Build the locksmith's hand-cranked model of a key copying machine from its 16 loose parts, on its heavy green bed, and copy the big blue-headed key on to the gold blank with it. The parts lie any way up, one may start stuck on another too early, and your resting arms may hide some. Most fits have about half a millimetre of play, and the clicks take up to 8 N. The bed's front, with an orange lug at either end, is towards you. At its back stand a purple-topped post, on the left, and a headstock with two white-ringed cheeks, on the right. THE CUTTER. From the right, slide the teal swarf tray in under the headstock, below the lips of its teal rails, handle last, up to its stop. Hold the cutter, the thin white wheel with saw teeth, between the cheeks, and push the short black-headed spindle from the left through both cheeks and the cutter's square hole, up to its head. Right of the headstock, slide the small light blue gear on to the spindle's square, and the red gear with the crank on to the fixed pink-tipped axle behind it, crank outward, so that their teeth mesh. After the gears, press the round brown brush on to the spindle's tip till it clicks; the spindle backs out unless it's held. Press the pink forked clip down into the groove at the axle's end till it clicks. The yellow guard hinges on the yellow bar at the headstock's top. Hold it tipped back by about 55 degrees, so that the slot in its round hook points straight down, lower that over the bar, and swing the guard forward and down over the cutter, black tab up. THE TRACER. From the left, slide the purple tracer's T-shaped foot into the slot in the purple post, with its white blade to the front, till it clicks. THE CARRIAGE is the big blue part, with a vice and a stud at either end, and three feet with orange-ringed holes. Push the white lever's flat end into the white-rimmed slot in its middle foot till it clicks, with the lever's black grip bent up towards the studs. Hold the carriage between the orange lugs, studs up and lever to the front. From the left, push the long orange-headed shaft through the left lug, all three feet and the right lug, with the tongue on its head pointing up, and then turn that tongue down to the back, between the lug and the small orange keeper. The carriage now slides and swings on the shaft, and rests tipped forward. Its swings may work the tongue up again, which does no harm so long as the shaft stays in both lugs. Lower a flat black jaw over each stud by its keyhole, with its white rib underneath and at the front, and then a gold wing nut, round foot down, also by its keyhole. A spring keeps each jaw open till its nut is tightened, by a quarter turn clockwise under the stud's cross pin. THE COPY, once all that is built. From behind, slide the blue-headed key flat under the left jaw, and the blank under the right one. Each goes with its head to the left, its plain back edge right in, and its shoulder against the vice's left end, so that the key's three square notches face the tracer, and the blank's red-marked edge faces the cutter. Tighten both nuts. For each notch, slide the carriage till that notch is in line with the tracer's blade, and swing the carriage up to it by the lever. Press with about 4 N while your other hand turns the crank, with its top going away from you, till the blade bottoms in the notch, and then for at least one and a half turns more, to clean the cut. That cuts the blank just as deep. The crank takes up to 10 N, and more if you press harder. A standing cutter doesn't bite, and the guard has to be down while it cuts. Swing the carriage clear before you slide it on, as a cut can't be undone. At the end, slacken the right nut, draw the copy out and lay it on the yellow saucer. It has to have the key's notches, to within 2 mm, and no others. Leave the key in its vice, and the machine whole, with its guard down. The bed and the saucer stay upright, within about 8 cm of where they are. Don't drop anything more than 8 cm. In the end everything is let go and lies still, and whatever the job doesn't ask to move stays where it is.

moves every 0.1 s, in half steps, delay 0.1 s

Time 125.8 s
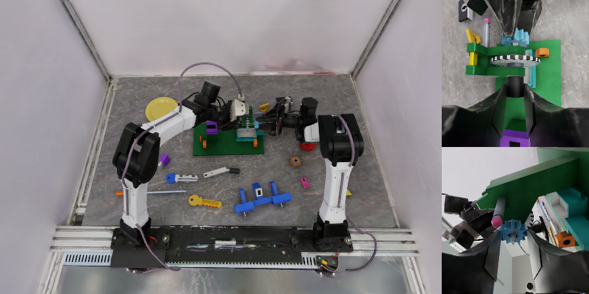C561 R523714396403507524500595469040 L508712392581557516504522403024

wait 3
R496500498
R492500499497498501490
R490500498
R487500499
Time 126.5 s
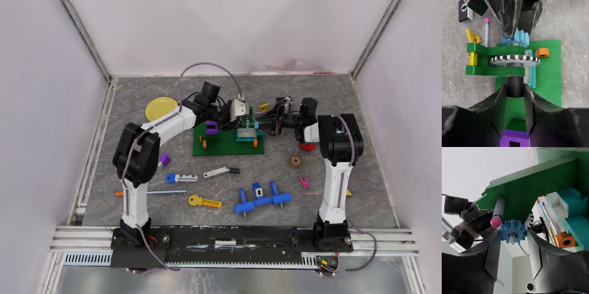C561 R523714396403507524500595469040 L508712392581557516504522403024

R489502500 L507498499
R489502500 L510500496
R494502499 L510498496
R494502499 L510498498
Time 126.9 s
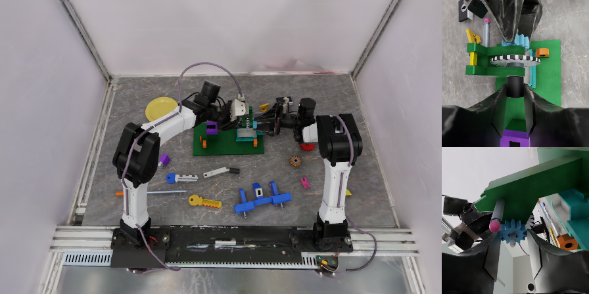C561 R522714396403507524500595468040 L508712392581557516504522403024

R494502499 L510498498
R494502499 L510500496
R500502500 L505498498
R504502502 L500500500
R504502502 L502500501
R504502502
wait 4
R502500501500498500517
R502500501500498500517
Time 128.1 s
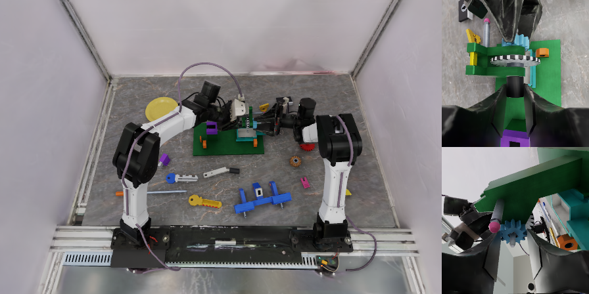C561 R522714396403507523499595468040 L508712392581557516504522403024

R500500500500500500517
hold
R500494500
R500494500
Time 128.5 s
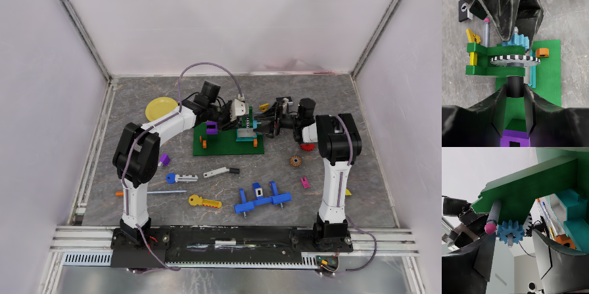C561 R522715396403507523499595467056 L508712392581557516504522403024

R500494500
R500494500
R500494500
R500494500
R500494500
R500494500
R500494500
R500496500
R500496500
R500496500
R500496500
R500496500
R500496500
R500496500
R524502499
R549506497499502497500
R569510512506508492500
R585514530511516485500
R574514545519518476500
R555514554527520468500
